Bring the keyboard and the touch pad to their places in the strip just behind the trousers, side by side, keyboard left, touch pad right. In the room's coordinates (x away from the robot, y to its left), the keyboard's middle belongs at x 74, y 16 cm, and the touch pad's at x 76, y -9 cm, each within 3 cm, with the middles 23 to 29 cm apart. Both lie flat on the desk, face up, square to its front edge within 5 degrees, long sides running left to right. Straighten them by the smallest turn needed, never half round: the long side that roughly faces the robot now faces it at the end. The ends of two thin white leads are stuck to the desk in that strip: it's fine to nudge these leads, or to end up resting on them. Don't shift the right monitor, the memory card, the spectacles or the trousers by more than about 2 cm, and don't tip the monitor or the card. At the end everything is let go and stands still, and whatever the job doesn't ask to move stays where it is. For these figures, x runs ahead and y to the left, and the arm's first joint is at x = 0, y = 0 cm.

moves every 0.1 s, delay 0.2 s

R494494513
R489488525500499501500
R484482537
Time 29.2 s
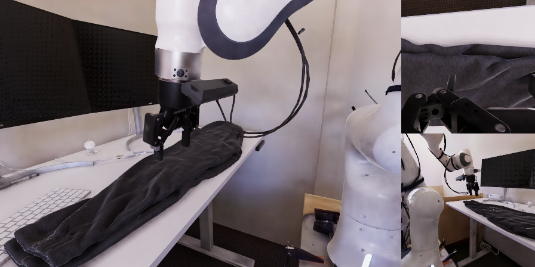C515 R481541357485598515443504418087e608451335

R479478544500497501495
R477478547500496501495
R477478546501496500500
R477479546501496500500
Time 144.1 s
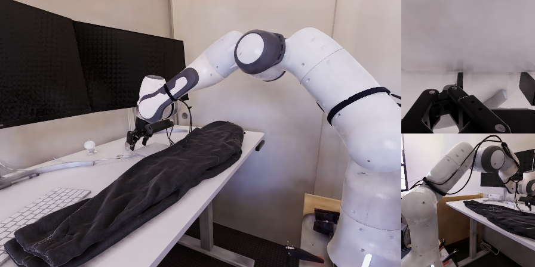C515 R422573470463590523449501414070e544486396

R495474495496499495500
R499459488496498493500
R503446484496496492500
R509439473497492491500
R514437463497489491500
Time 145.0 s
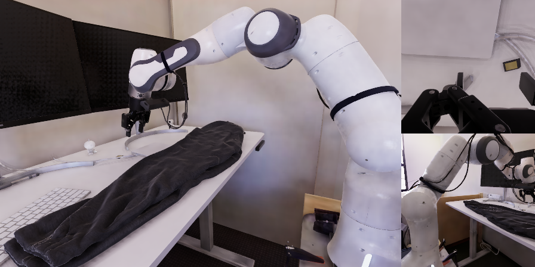C515 R426551454474596513458500409070e548476389

R521459469498489493500
R513475486499493497500
R507489499500496499500
R503496505
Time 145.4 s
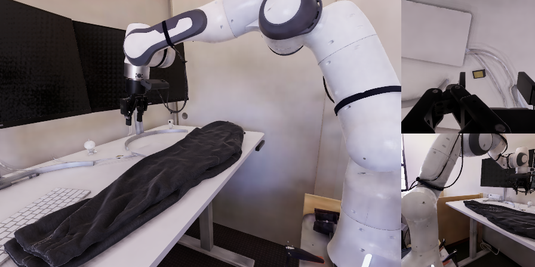C515 R432537440481598507469501405065e553468383

R500497507
R498494507
R497493506
R496493505
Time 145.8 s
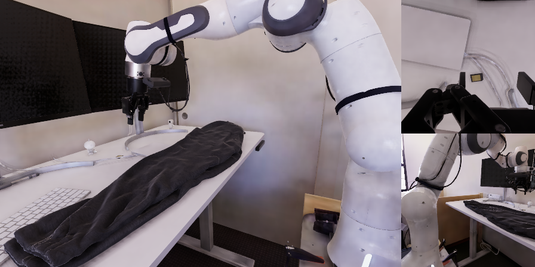C515 R434537439482598506471501404065e554467382

R496494503
R497497502
R497500501
R497502500
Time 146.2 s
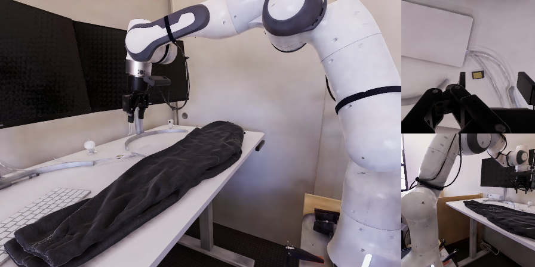C515 R434535440481598506471501404065e554467382

R497503500
R497503500
R498502500
hold
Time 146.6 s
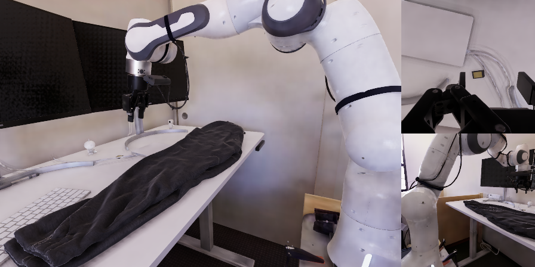C515 R434535441482598506471501404065e554467382

hold
hold
hold
hold
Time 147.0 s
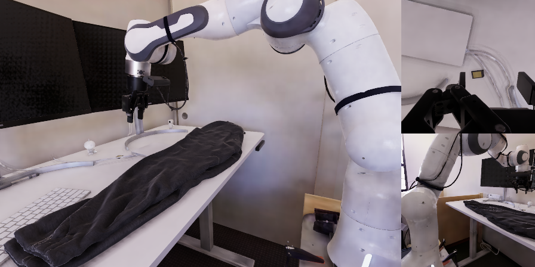C515 R433535440481598506472500404065e554468383

hold
R504509512499502501500
R508517523497503503500
R510525534496504505500
R508523531497503505500
R508525533497504506500
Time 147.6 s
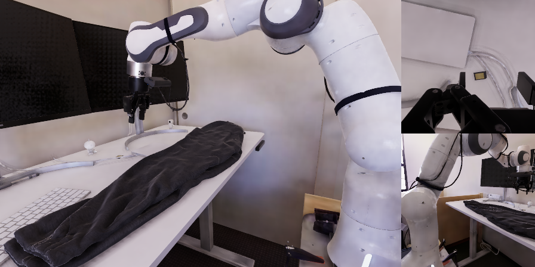C515 R434537443481598505470499405065e554468384

R507526532497504507500
R508528534497505508500
R507523528498504507500
R508524529498504507500
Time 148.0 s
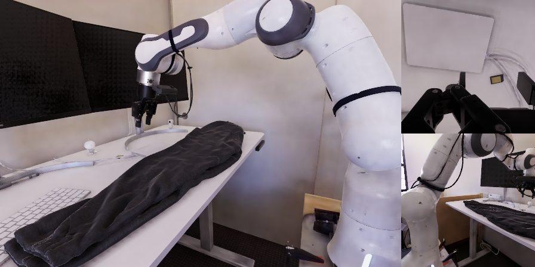C515 R437544453478597501466493406065e554471388

R508524530497504507500
R509527534497504507500
R508522529498504506500
R508523531498504507495
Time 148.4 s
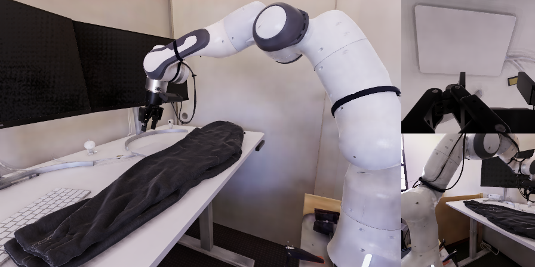C515 R440551462473596498463488408065e555474393

R506523533498504507495
R507525536497505508500
R505520531498504507500
R503520529498504507500
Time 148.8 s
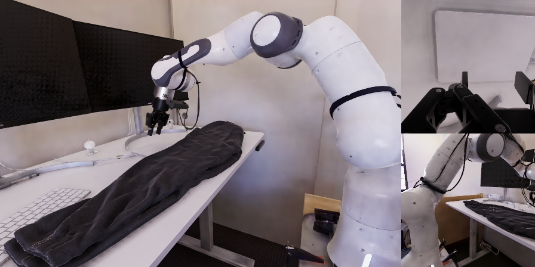C515 R443558471469595496460483410060e556477398

R500518524499503506500
R498516521499503506500
R498514519499503505500
R498511517499502505500
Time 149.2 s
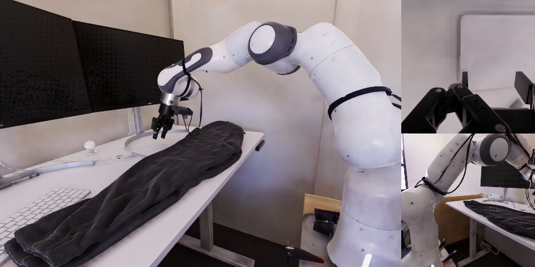C515 R446565478465594494457479412060e556481402

R497509512500502504500
R496508508501501504500
R495507505501501504500
R495507503501501504500
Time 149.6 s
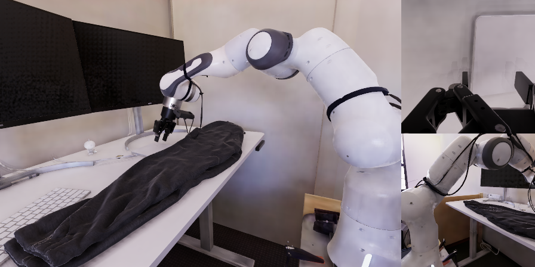C515 R446569482464593493456477413060e556484405

R495508502501501503500
R496509502501501503500
R497506502501501503500
R497504502501501503500
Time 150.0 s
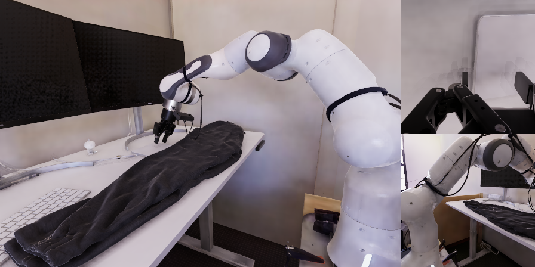C515 R446572482463593493456476413060e555485406

R498501502501500503500
R498500502502500503500
R498500502501501503500
R498500502
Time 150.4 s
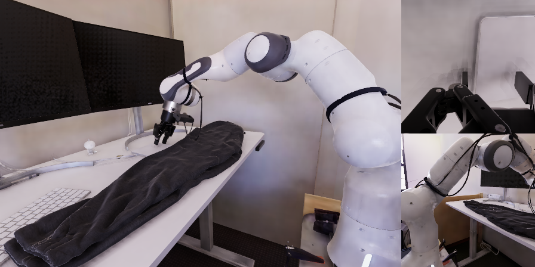C515 R445573482463593493457476413060e555486406

hold
hold
R502501499
R502500499
